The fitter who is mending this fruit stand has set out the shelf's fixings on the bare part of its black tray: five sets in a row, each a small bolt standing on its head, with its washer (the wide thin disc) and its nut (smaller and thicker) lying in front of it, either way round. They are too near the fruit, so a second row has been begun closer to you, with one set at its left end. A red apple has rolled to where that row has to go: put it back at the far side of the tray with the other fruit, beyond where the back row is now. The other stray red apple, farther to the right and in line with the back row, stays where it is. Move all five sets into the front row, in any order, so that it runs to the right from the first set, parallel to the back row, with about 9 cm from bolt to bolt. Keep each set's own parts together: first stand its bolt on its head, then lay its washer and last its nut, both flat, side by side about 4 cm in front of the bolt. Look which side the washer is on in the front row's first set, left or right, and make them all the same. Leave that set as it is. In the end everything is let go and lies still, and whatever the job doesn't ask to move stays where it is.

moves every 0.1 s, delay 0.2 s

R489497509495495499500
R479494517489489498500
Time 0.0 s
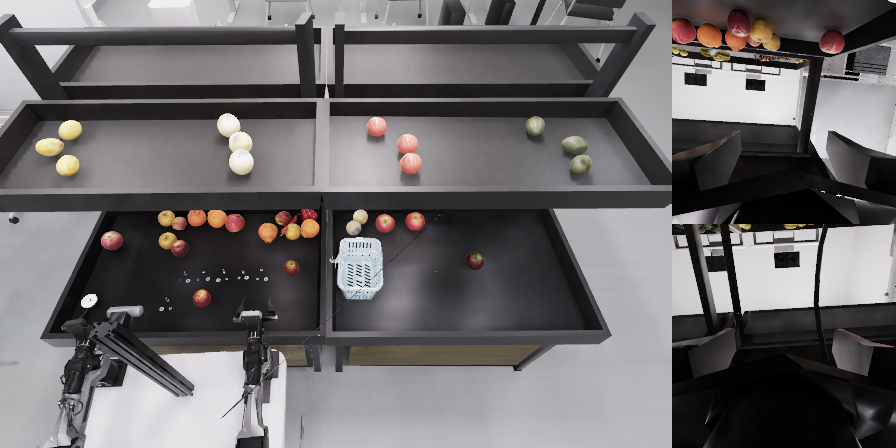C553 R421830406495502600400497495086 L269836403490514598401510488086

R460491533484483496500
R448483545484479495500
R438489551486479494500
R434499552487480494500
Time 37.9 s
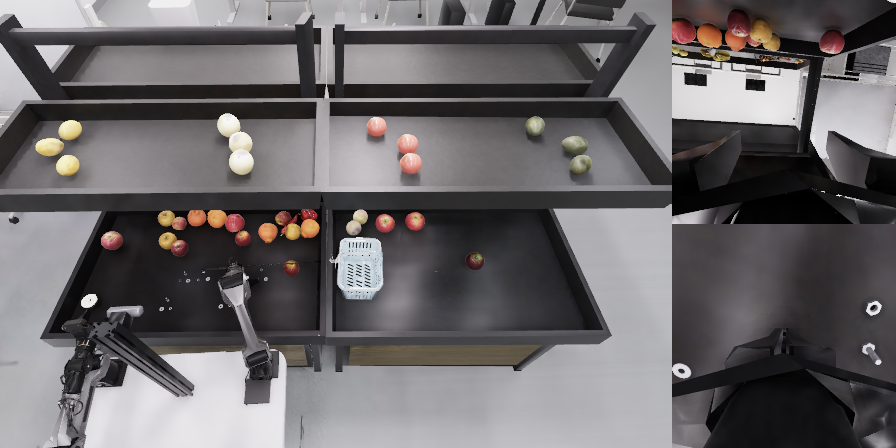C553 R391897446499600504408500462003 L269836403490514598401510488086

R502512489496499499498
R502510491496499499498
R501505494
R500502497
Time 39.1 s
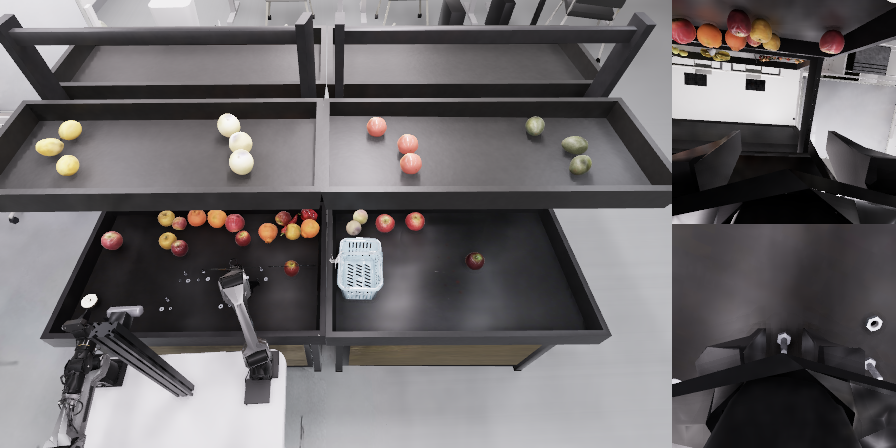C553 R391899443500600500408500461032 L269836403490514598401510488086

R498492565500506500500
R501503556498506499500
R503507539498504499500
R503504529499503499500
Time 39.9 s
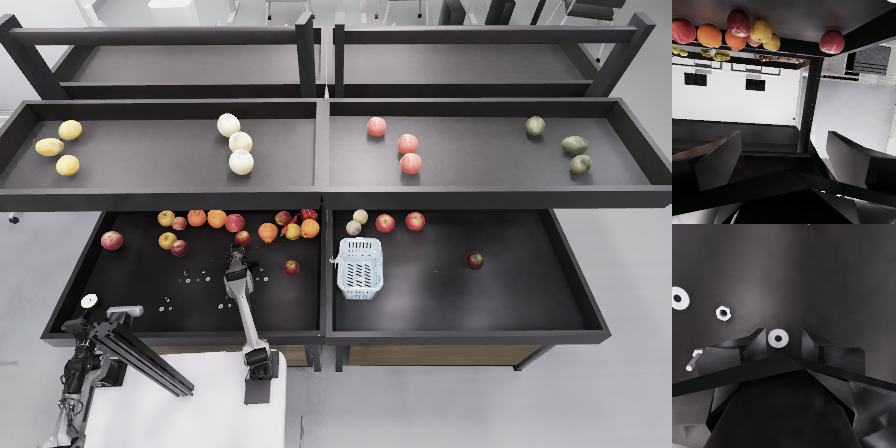C553 R388899468500600497406499466032 L269836403490514598401510488086

R503489507
R504489507
R503490506
R503492504
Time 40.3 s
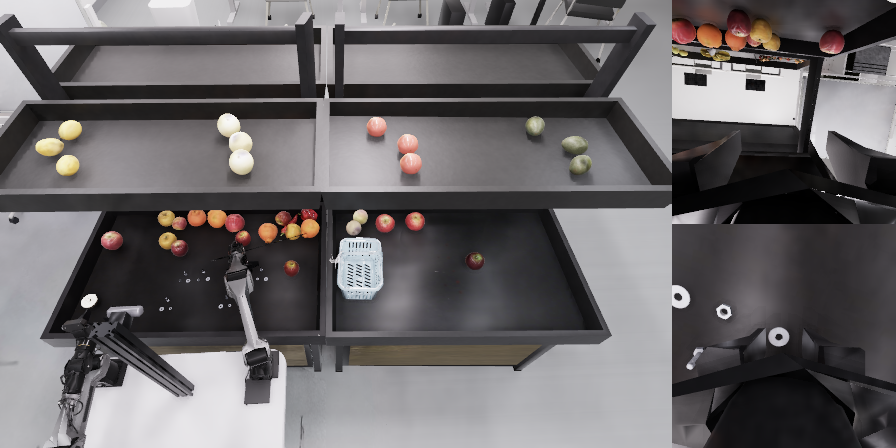C553 R388898469500600497406499466032 L269836403490514598401510488086

R501493503
R500495502
R500497501
hold
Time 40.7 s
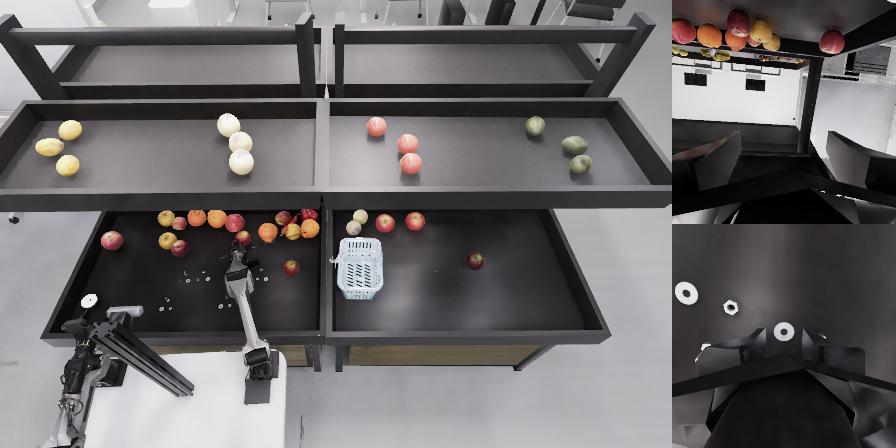C553 R388897470500600498406499467032 L269836403490514598401510488086

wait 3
R499510500
R499519500
R499523501
R499525500
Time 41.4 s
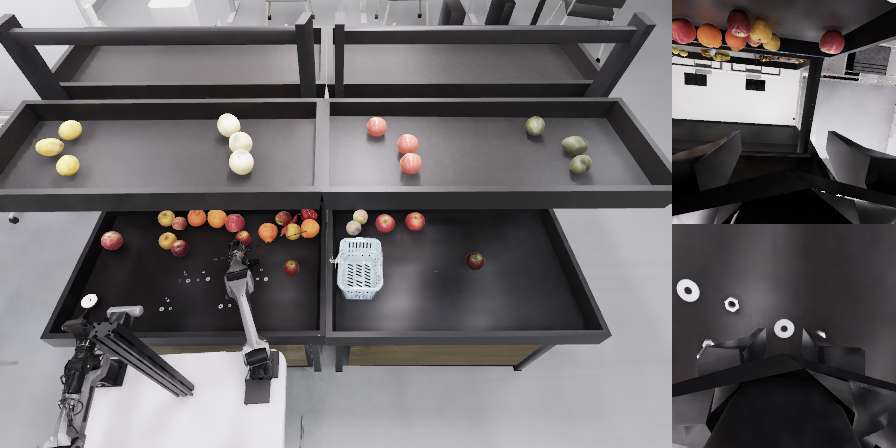C553 R388896470500600498406499467032 L269836403490514598401510488086

R499518500
R499511500
R499507500
R499506500
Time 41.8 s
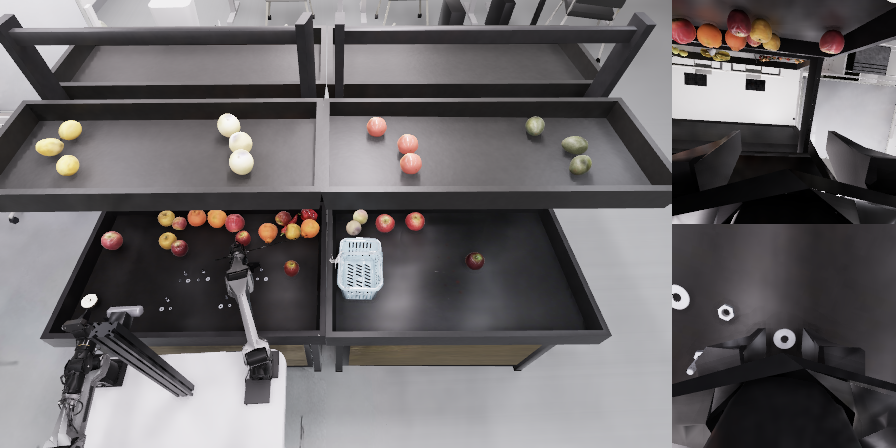C553 R389902470500600498406499467032 L269836403490514598401510488086

R499506500
R499506500
R499505500
R499504499
R499502500
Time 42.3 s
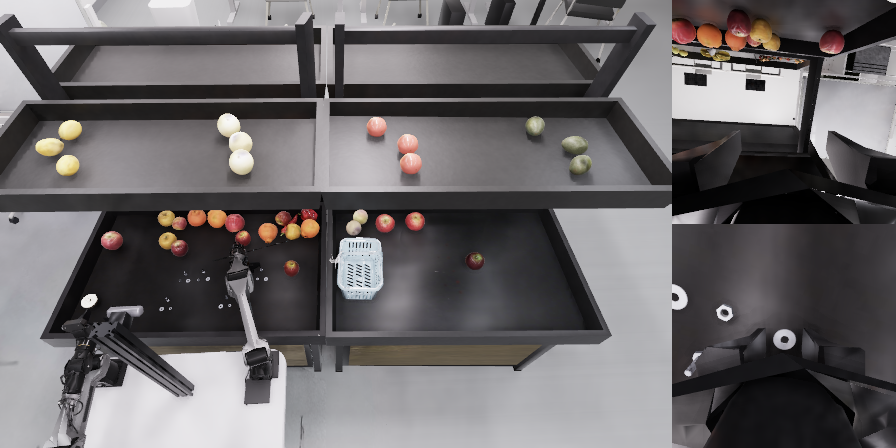C553 R388902470500600498406499467032 L269836403490514598401510488086

R499502500
R499502500
R499502500
R499502500
R499502500
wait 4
R500501500500500500481
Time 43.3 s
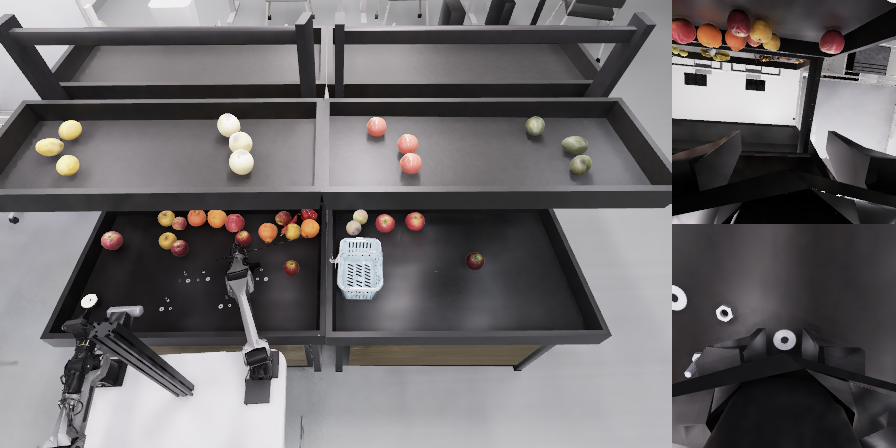C553 R388902470500600498405499467032 L269836403490514598401510488086

R500501500500500500481
R500501499500500500490
R500501498499501500495
R500501498499501500495
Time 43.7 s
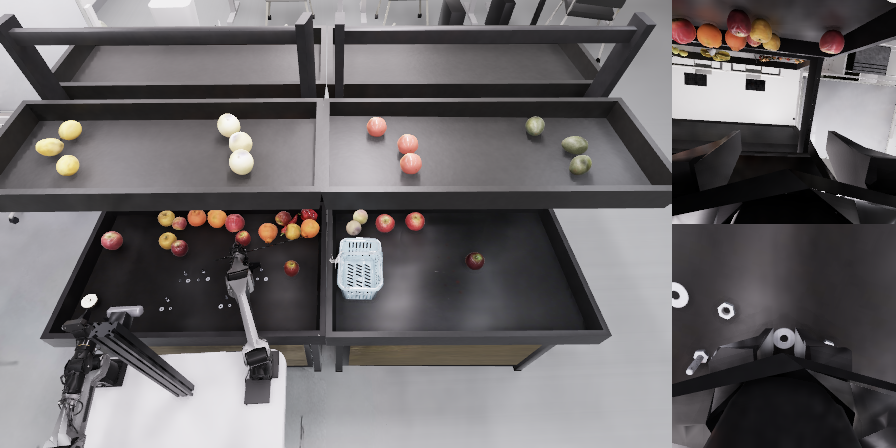C553 R389903470500600499406500467019 L269836403490514598401510488086

R500501498499501500495
R500489493499499500505
R499477488
R497473466499497501500
R495468449499495501500
R492469439501493501500
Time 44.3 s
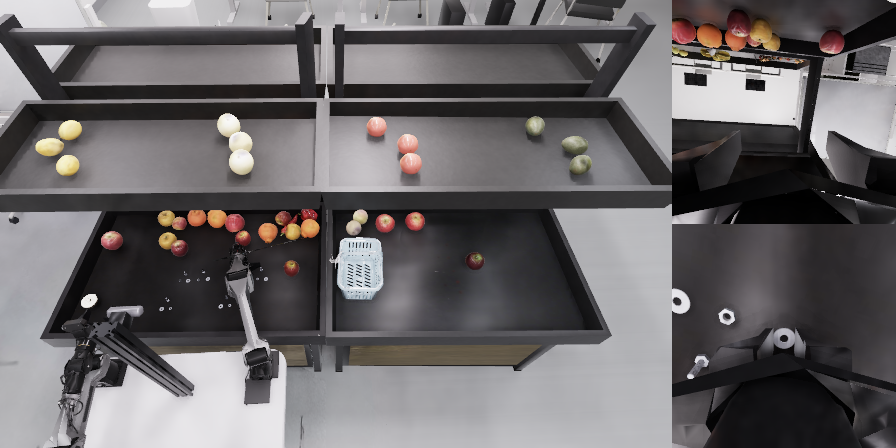C553 R389901467501600498406500467019 L269836403490514598401510488086

R490474437502491501500
R491486440502491501500
R492496443501491501500
R495511460501493501500
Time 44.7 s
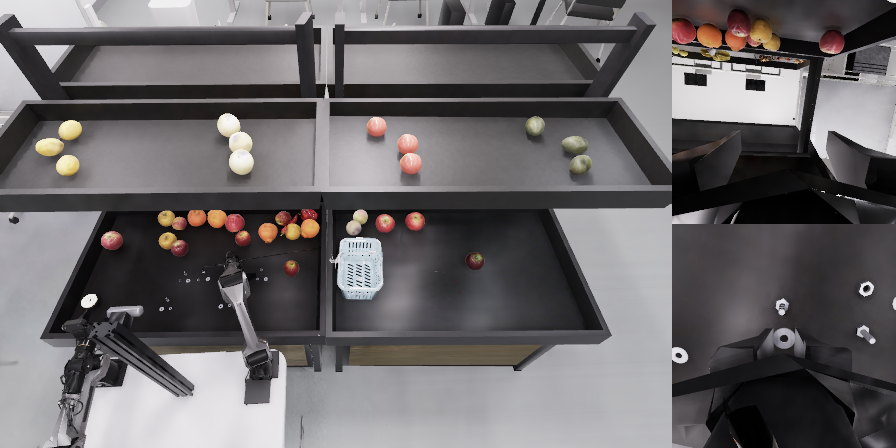C553 R388894447501600497408500460019 L269836403490514598401510488086

R497523476500496501500
R499524490
R500523495
R501515495
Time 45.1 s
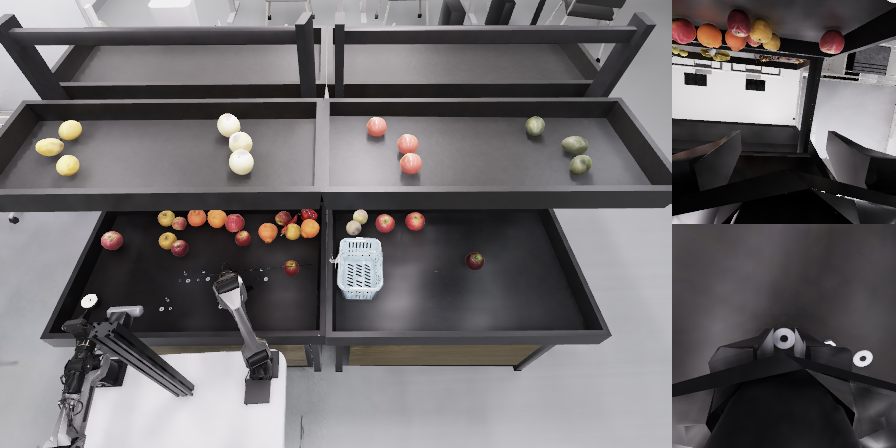C553 R386897435500600499411499453019 L269836403490514598401510488086

R502508496
R502503496
R501502495
R502502495
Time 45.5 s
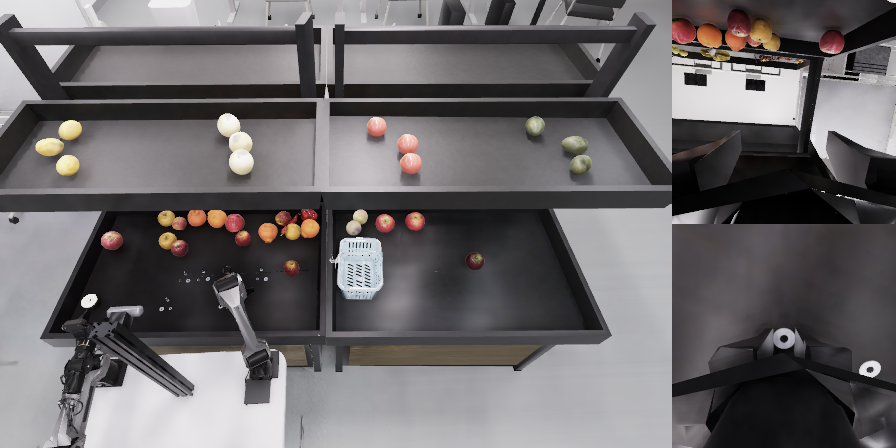C553 R386901434499600500411499453019 L269836403490514598401510488086

R502502495
R501502496
R501501496
R501501497
R501501498
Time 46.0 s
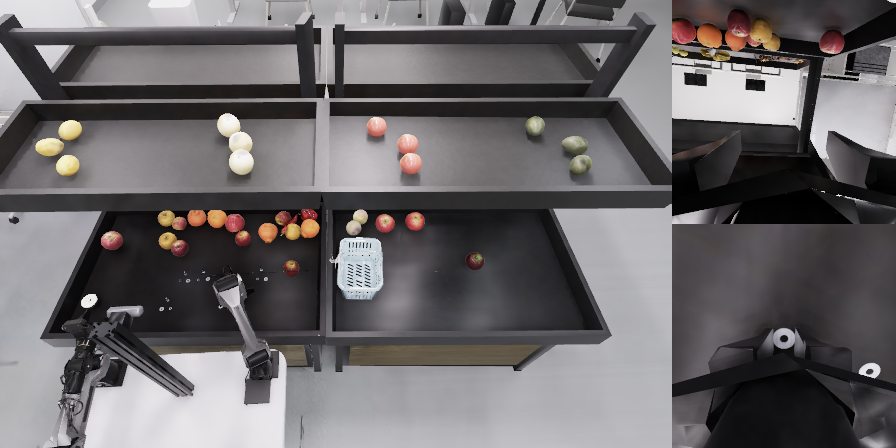C553 R386902434499600499412499453019 L269836403490514598401510488086

R501499498500499499514
R501498498500500499510
R501483500499500500505
R501468502499501500500
R498462526500503500500
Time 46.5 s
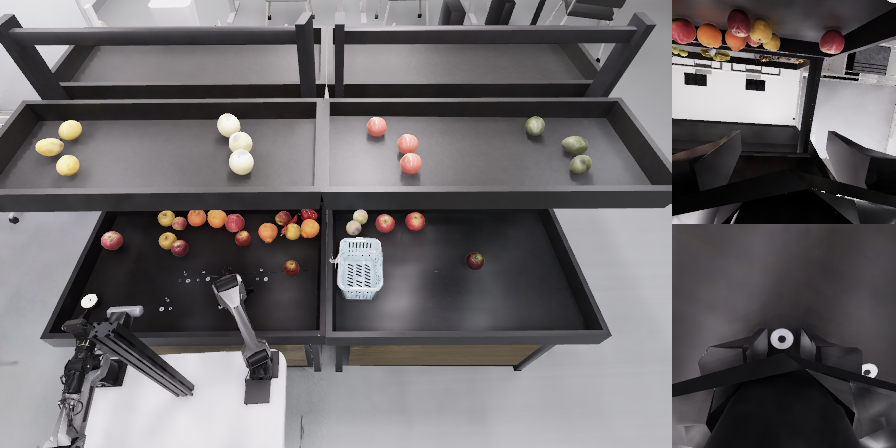C553 R386901434499600499412499453029 L269836403490514598401510488086

R493463551501505500500
R492477569502506500500
R493493572501506499500
R496503563500505498500
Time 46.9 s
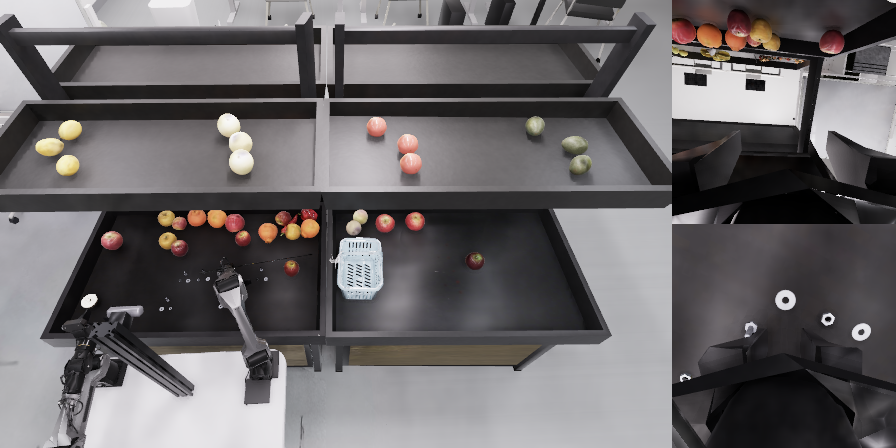C553 R383892443498600499411498454029 L269836403490514598401510488086

R498503555500505498500
R499500541501504499500
R500496532501503499500
R502492520
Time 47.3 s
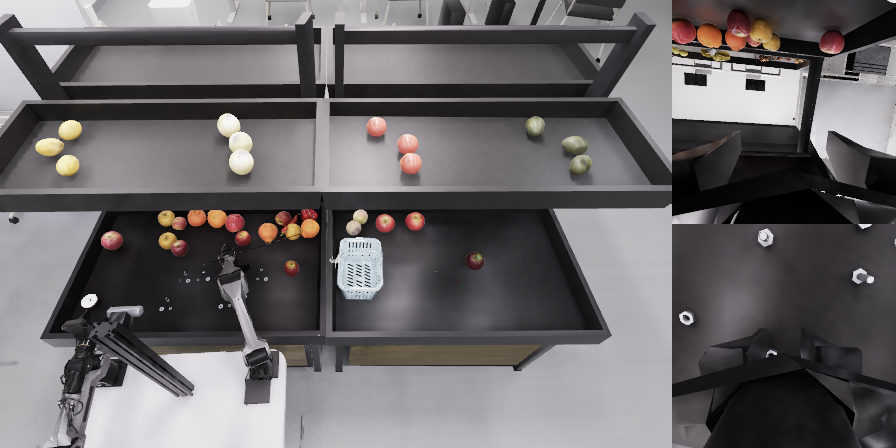C553 R379896463499600497409498458029 L269836403490514598401510488086

R503488512
R504485508503502499500
R504484509503502500500
R503484509503502500500
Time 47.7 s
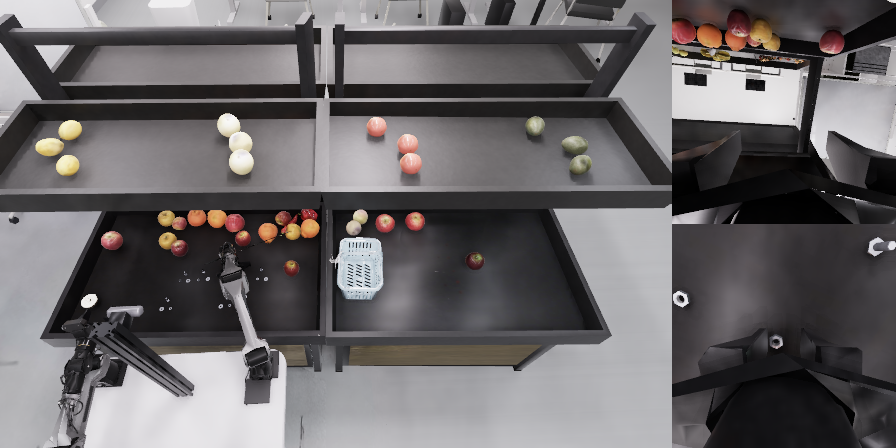C553 R379899467500600496409498459029 L269836403490514598401510488086

R503484508503501500500
R502485507503501500500
R501488506
R500491504
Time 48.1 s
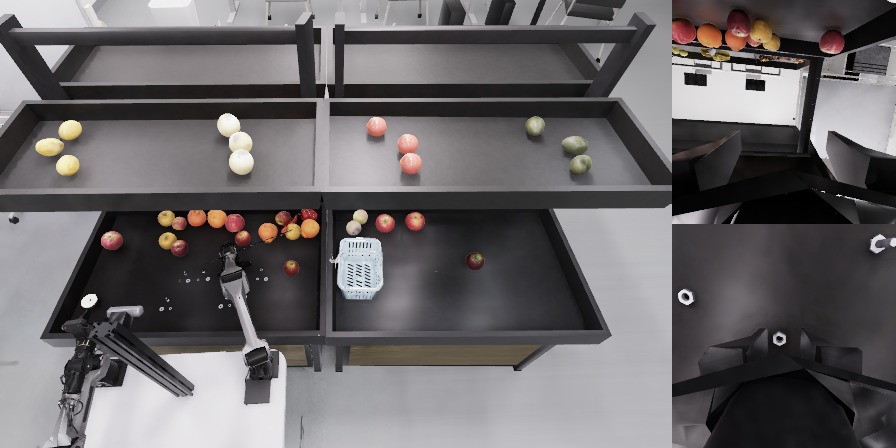C553 R379898468500600496408499460029 L269836403490514598401510488086

R500496502
hold
hold
hold
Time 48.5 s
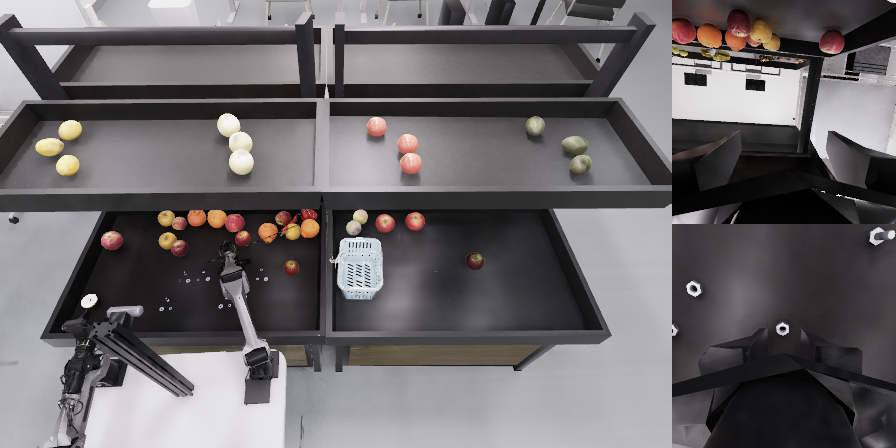C553 R379895469500600498408499460029 L269836403490514598401510488086

R500511501
R500521501
R500525501
R500526501
R500519501
R500512501
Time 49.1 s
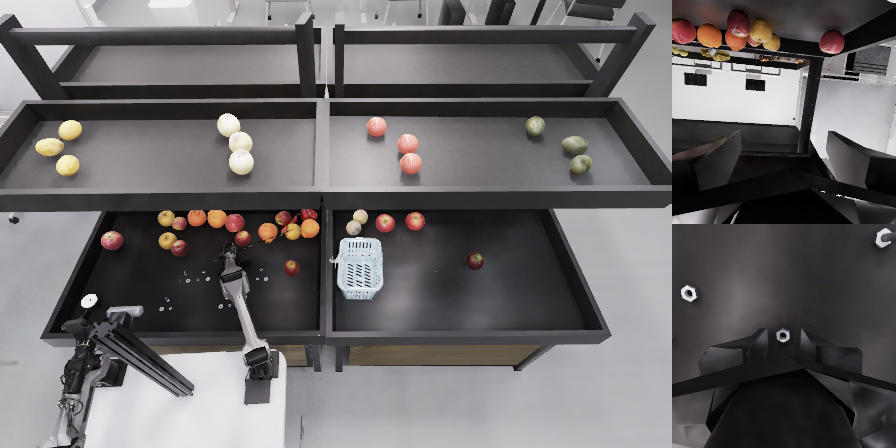C553 R379899469500600498408499460029 L269836403490514598401510488086

R500508500
R500507500
R500507500
R500507500
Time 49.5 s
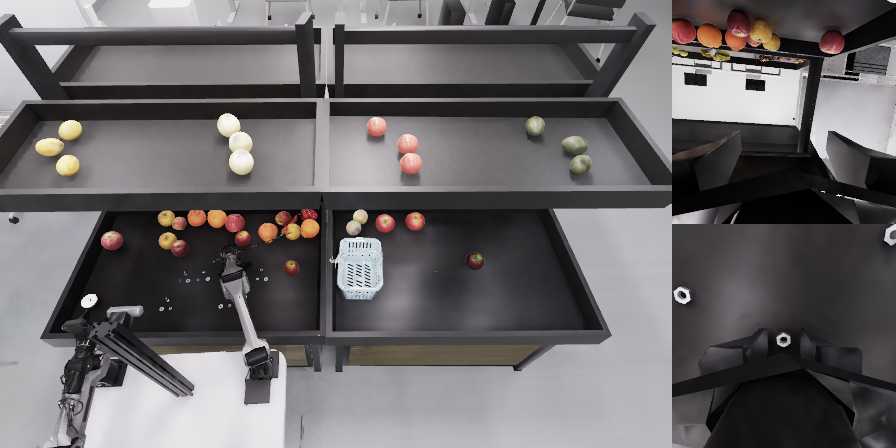C553 R379901469500600498408499460029 L269836403490514598401510488086

R500506499
R500504499
R500502499
hold
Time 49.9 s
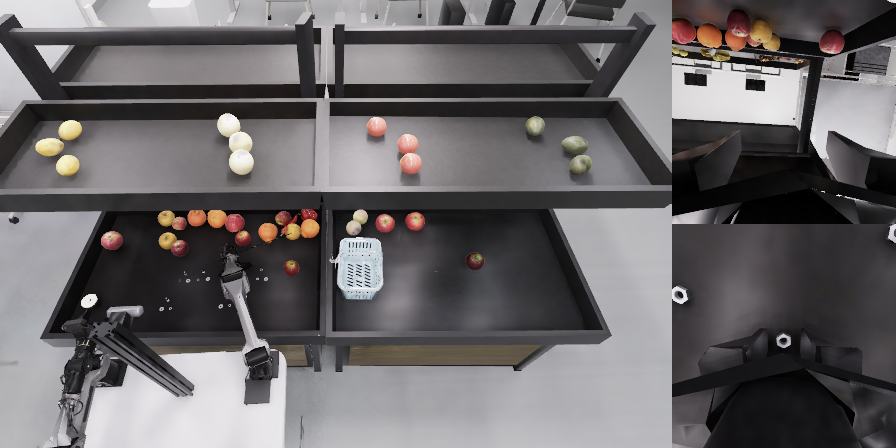C553 R379902469500600498408499460029 L269836403490514598401510488086

hold
R500501499500500500478
R500501499500500500478
R500501499500500500490
hold
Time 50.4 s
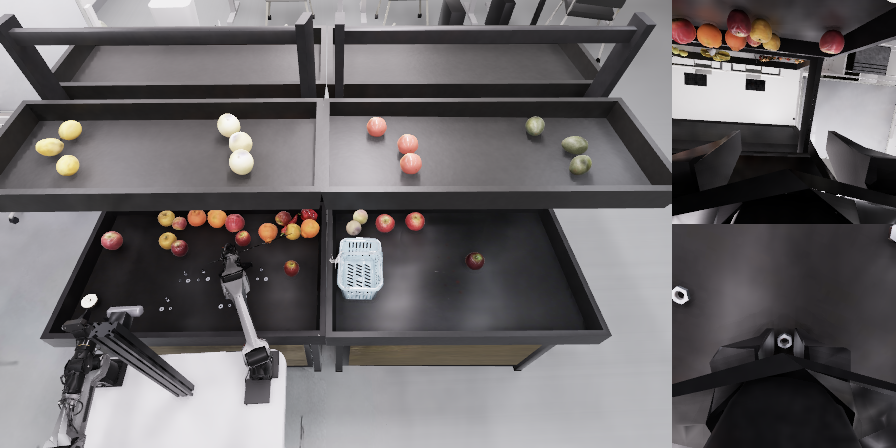C553 R380903469500600498408499461015 L269836403490514598401510488086

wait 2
R501489494499500500504
R504477489
R513472469
R519469454
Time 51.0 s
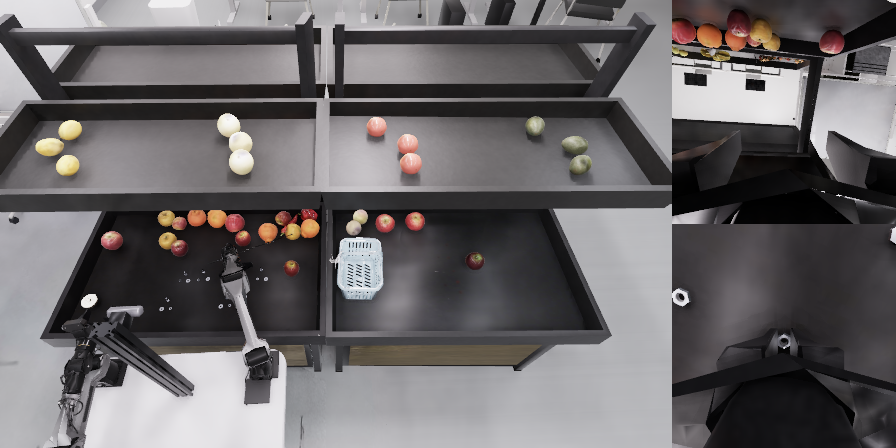C553 R380902468500600498408499461011 L269836403490514598401510488086

R525475444502501501500
R527481442
R526492445502501501500
R524501449501501501500
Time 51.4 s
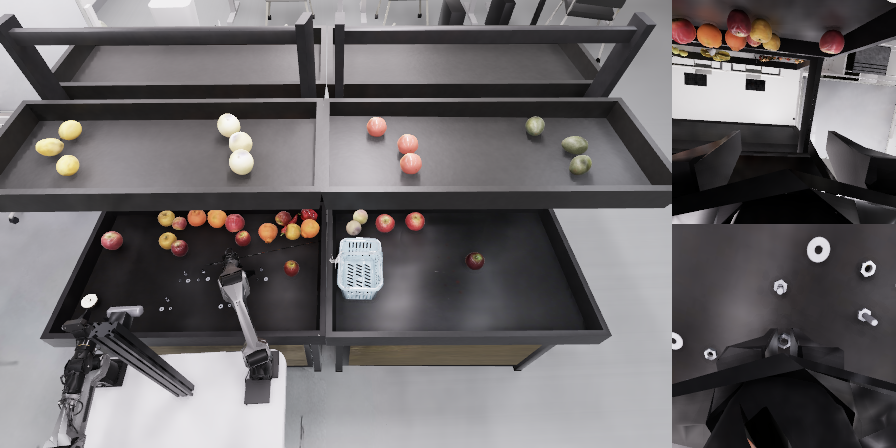C553 R388893451501600496408500461011 L269836403490514598401510488086

R516516465
R510529479
R504530492
R502529498
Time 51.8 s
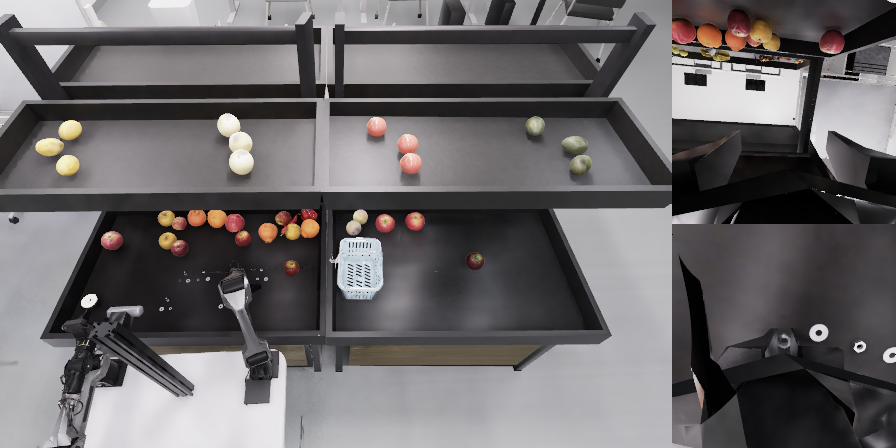C553 R396894435501600498407500462011 L269836403490514598401510488086

R501521499
R501513498
R501508498
R501507497
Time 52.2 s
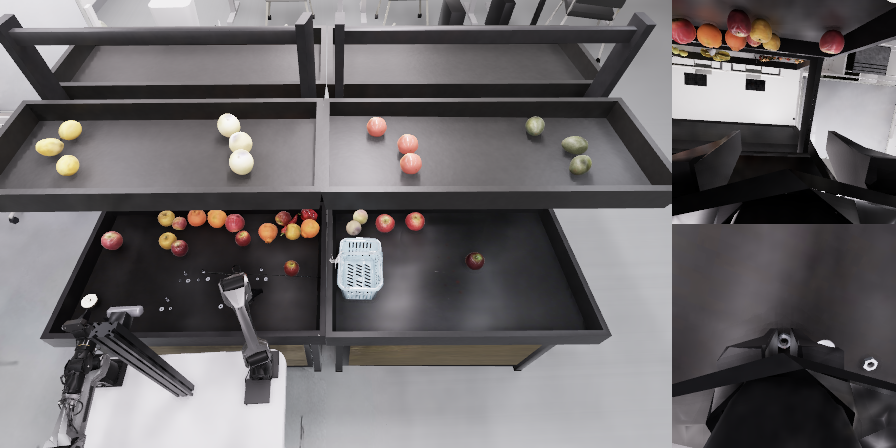C553 R396900434500600500407500462011 L269836403490514598401510488086

R501507497
R501507497
R501506498
R500503500
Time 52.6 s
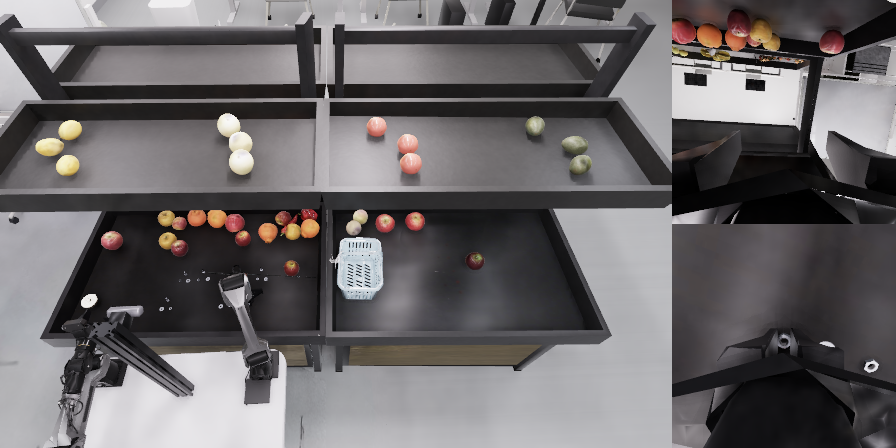C553 R396901434500600499407500462011 L269836403490514598401510488086

hold
hold
hold
R500500501500501500517
R500500500500501500517
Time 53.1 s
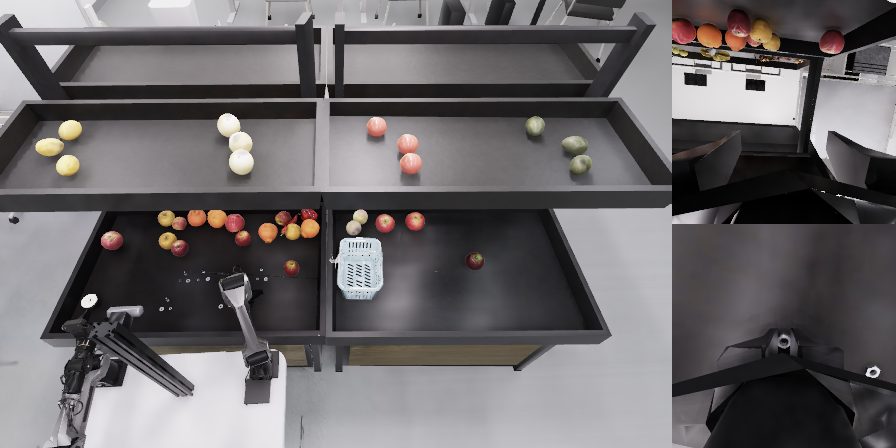C553 R396902433500600498407499462011 L269836403490514598401510488086

R501486504500501500511
R503472507
R508464531502505500500
R512462552503508500500
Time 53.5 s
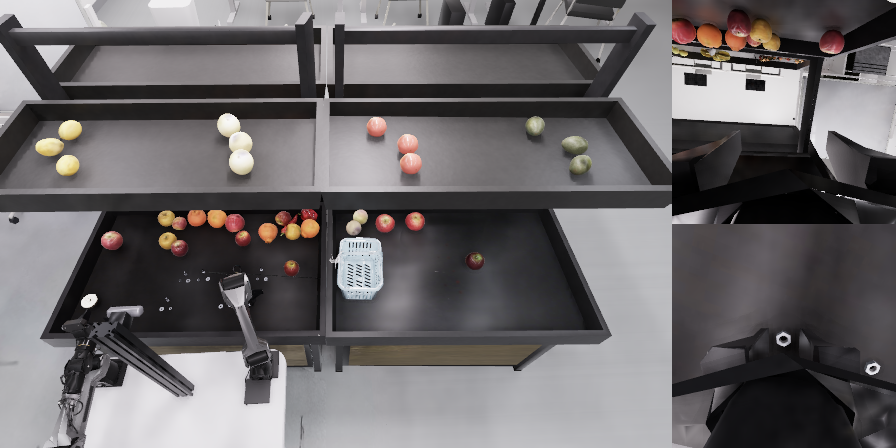C553 R396900434500600498407499463027 L269836403490514598401510488086

R517468566503510500500
R520475569502511500500
R520481565501509499500
R519482563501508499500
